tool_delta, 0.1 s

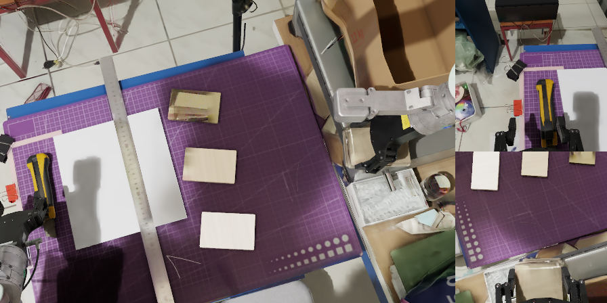R 224 809 269, -41 91 -1, -3 0 100, 65. L -362 871 180, -21 64 74, 96 1 27, 58. Camera 961, 0 95 30, 100 0 0

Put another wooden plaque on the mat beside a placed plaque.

R535499510498502502488 L500500500500500500501
